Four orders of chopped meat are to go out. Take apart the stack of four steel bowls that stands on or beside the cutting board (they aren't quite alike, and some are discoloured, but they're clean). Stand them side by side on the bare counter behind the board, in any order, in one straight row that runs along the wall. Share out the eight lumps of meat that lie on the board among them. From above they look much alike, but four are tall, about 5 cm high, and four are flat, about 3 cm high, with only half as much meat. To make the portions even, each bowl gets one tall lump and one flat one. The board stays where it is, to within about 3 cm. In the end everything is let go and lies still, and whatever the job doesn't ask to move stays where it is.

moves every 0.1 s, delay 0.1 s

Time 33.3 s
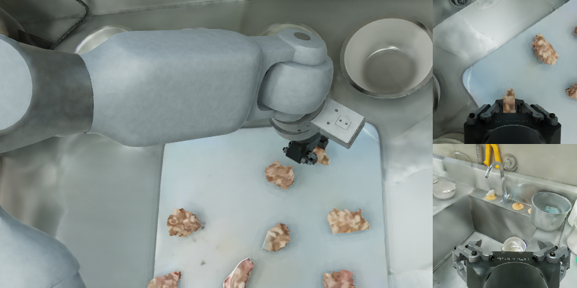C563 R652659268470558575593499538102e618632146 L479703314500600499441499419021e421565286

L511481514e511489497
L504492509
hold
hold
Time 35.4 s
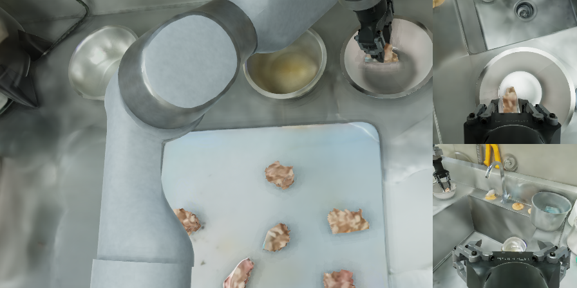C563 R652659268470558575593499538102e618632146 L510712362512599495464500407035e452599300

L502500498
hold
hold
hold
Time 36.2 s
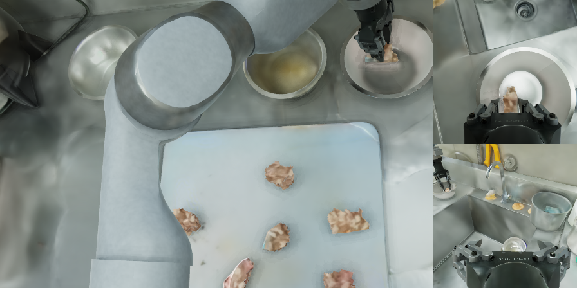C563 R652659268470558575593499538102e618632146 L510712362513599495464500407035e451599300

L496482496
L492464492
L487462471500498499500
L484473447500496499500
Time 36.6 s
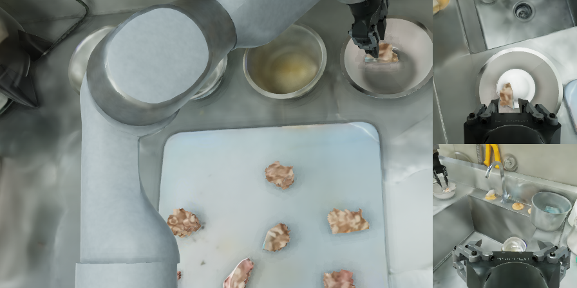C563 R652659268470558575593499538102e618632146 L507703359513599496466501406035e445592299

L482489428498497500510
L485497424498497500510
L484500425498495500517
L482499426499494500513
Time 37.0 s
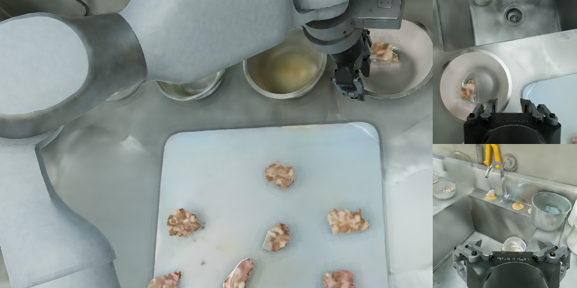C563 R652659268470558575593499538102e618632146 L499698335514599497475500403045e425579293

L483498427499495500518e473473479
L483498427499495500513e481470478
L478499430500495502508
L477501428499496501500
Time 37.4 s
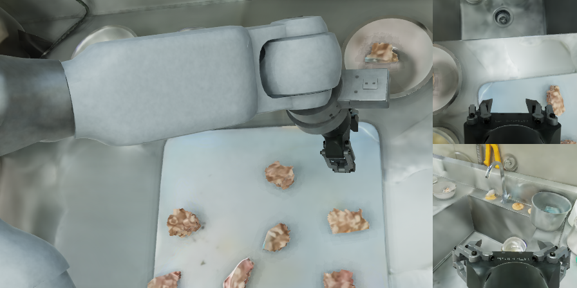C563 R652659268470558575593499538102e618632146 L492697308515599498486501401064e413570285

L482500441
L484501454499499501500e500478485
L492500477e505483491
L495500493
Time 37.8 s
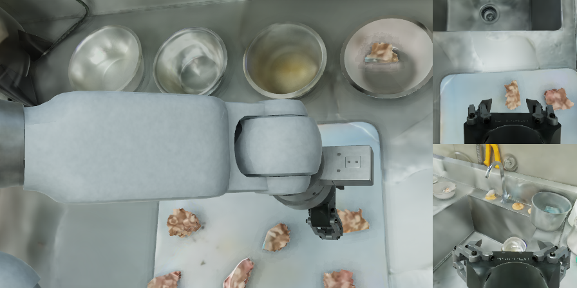C563 R652659268470558575593499538102e618632146 L486697287514599498489499401065e408562278

L498501501
hold
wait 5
L502519500500500500496
L504539500
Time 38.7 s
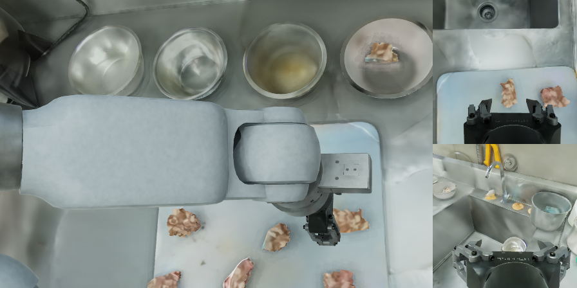C563 R652659268470558575593499538102e618632146 L486698286514599498489500401065e410561278

L502540498e534508520
L502530500e537497513
L499515503501500501460
L499506502500500501460
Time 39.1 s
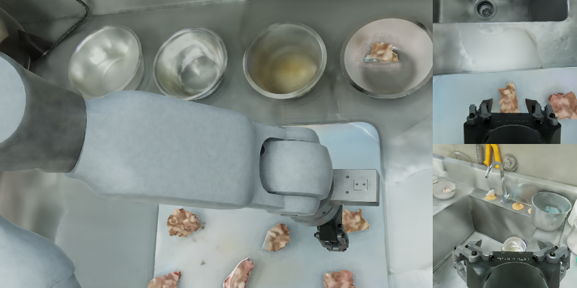C563 R652659268470558575593499538102e618632146 L487712286514599498489499401051e421564285

L500501502500500500460e514491498
L500500501500500500468e513491498
L499500501500500500475
L500500501500500500476
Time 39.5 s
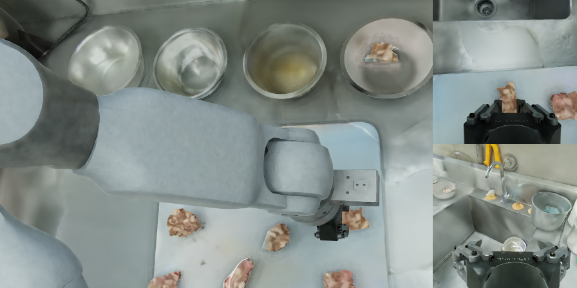C563 R652659268470558575593499538102e618632146 L487712286514599498489500401025e424562284

L502480502500500500476
L502459503
L507458514e511459471
L508468521e521466477
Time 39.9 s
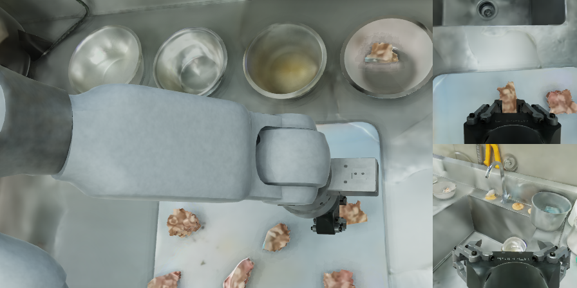C563 R652659268470558575593499538102e618632146 L487702287514599497489499401024e423556280

L503484519
L501495511
hold
hold
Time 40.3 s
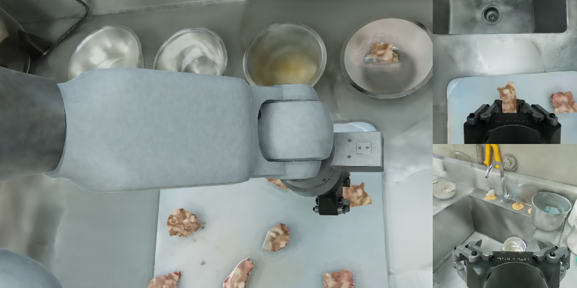C563 R652659268470558575593499538102e618632146 L489696292514599498489500401024e427549275

hold
L506499521500500499490
L513497541500501498490
L520495564501501496490
L522495572500502495490
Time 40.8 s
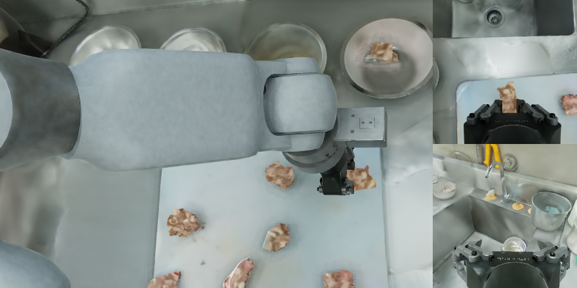C563 R652659268470558575593499538102e618632146 L493696301516599496487498401024e430551278

L523494577501502495490
L523494578502502495490
L524498577501502495490
L525501576501502495490e515544527
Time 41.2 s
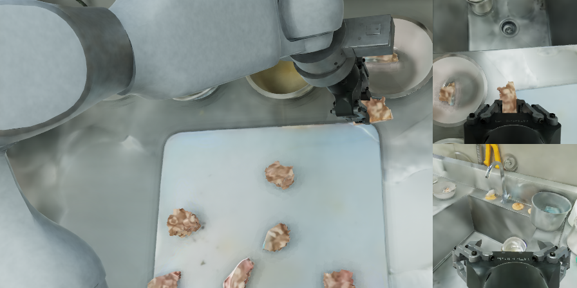C563 R652659268470558575593499538102e618632146 L502695328522597494482498402024e436561286

L524519564502501496490e513553528
L523536550502499496490
L514538524
L509529510
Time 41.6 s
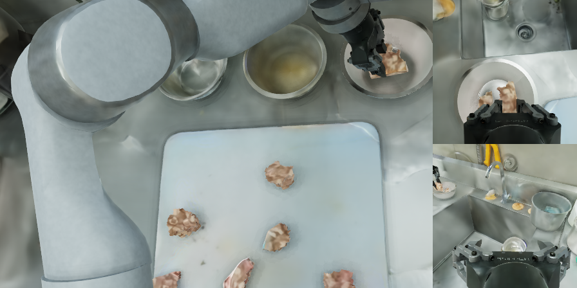C563 R652659268470558575593499538102e618632146 L510706349526596494481499402024e443580296

L504513505501500499516e496518505
L502504502500501499516e491513503
L502498502500500499513
L502498501
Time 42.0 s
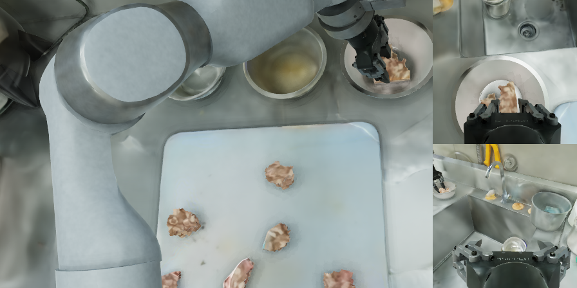C563 R652659268470558575593499538102e618632146 L511711351527596494480499402036e443587298

L502499500
L502499500
hold
L495481498
L488462495
L481461473500496502500
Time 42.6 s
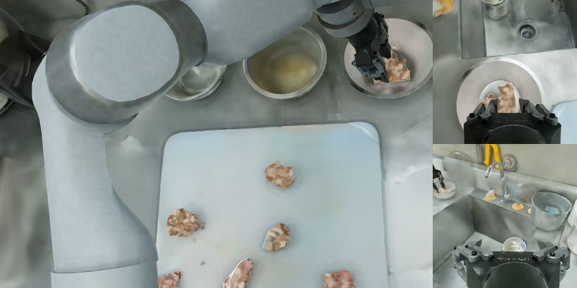C563 R652659268470558575593499538102e618632146 L510706350527596494480500402038e441583296

L478473448499493504500
L480490426497493505506e465466479
L481499423498492506506e474470480
L482502422498492507515
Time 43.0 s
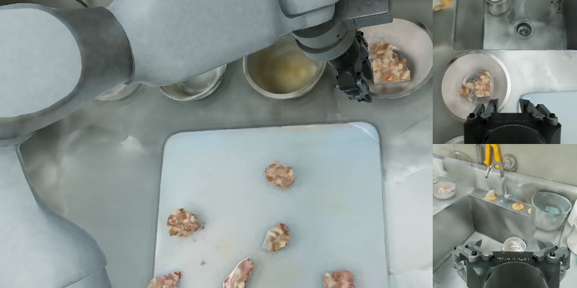C563 R652659268470558575593499538102e618632146 L502696333522597499493500400041e429568289

L480503423498491508512
L479503424498490507518e499472481
L481501424498490507512e511466479
L477502427499491508515
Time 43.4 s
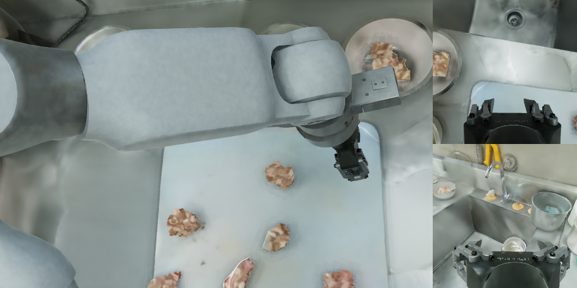C563 R652659268470558575593499538102e618632146 L495696304514599500510499401060e425558281

L476503427498491508509
L478502426498492507506e529469478
L479501428499493506500e538467476
L478502443500495505500
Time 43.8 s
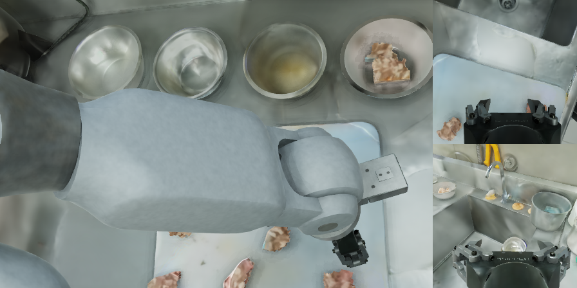C563 R652659268470558575593499538102e618632146 L487696276505600500525499403071e431547274

L482502454499498504500
L492501475
L497500491
hold
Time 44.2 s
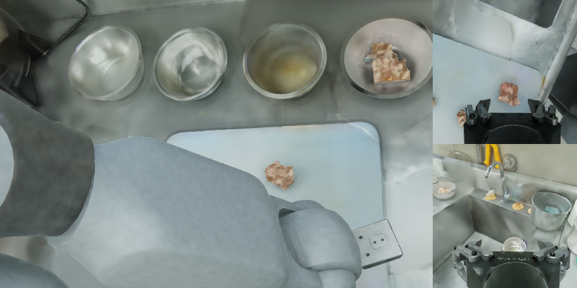C563 R652659268470558575593499538102e618632146 L482697261500600499528500404071e438543271

hold
L499520500
L499539499
L496539497e504543540
L497529499e490541533
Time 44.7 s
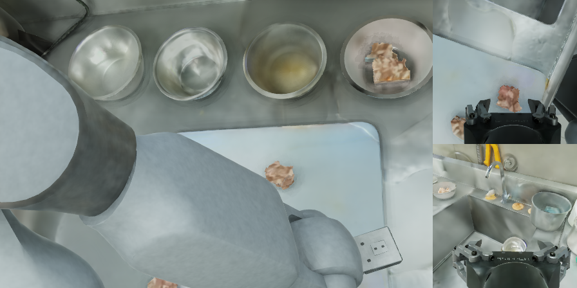C563 R652659268470558575593499538102e618632146 L481706261500600500528500404071e442549277

L500516499499499499460
L501506500500500499460
L500501502500500500460e491507504
L499501501500500500460e491507504
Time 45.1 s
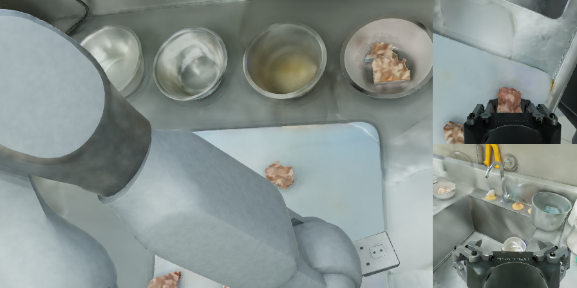C563 R652659268470558575593499538102e618632146 L481712261500600500528500404038e440559285

L501501500500499500467
L501500500500500500468
L500480502500500500468
L499460504
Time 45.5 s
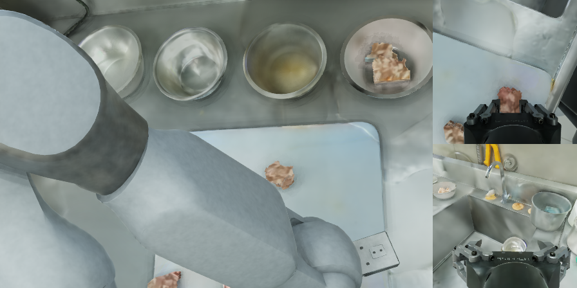C563 R652659268470558575593499538102e618632146 L481711261500600500528500404033e437558284

L499459513
L497468520
L499484516e495483482
L501495508e507489491
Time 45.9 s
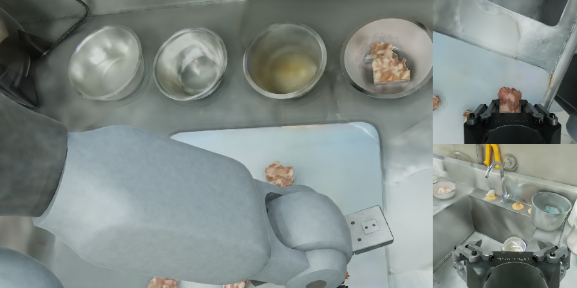C563 R652659268470558575593499538102e618632146 L480697266500600499528499404032e428548274

L498500501
hold
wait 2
L497500521500501500490
L495499543500503500490
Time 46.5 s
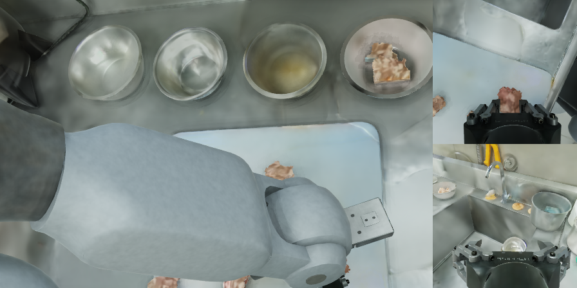C563 R652659268470558575593499538102e618632146 L480696268500600500527499404032e429546272

L496499565500503500490e505498499
L496499572500504500490e518494499
L494497580502505500490
L494497579502505500490
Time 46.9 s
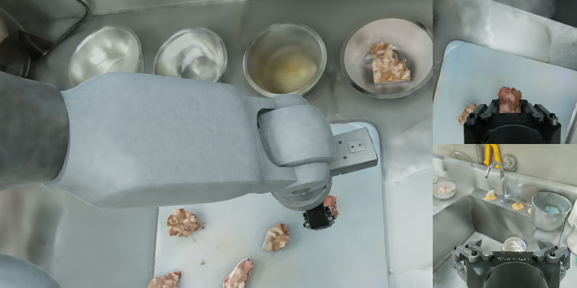C563 R652659268470558575593499538102e618632146 L478696292500600498519498402032e430547273

L494498578501505500490e523507511
L495498578501506499490e528509513
L493497580502507500490
L493497579502506500490
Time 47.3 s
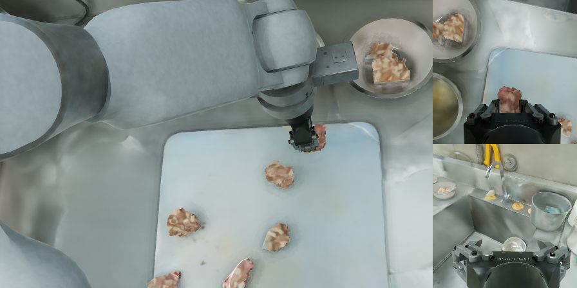C563 R652659268470558575593499538102e618632146 L476696321500600498508498400032e437551279

L495500579502505500490
L494503580502505500490
L495521568502503500490e504550530
L496536557502502499490e500558529
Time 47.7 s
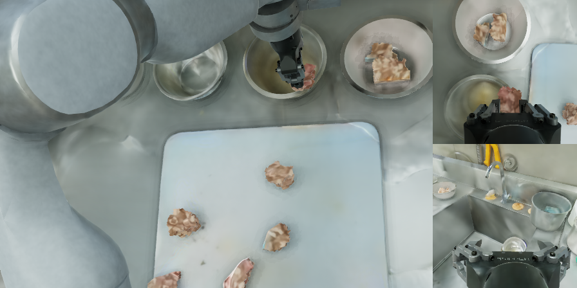C563 R652659268470558575593499538102e618632146 L473698350499600499499499400032e443564288

L500538528
L501530513
L503514505501499500516
L503505501501500500516e490509503
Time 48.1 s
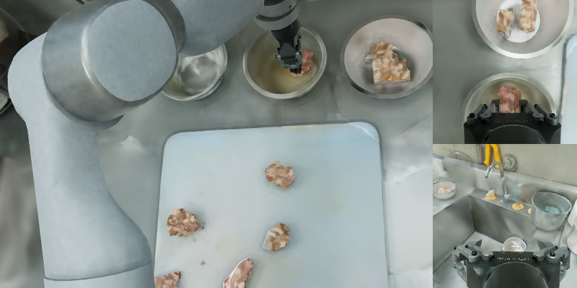C563 R652659268470558575593499538102e618632146 L472711360500600499498499400033e443580296

L503499502501500500514e489505501
L503501499500499498505
L502502498
hold
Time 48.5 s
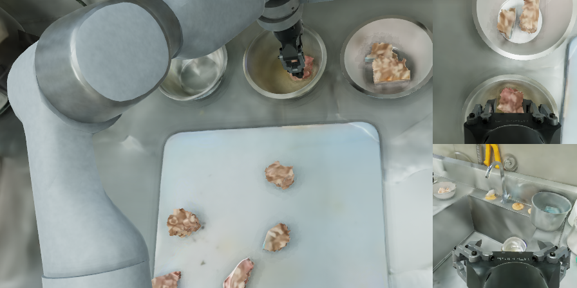C563 R652659268470558575593499538102e618632146 L473712361500600500498500400047e441582296

hold
hold
hold
hold
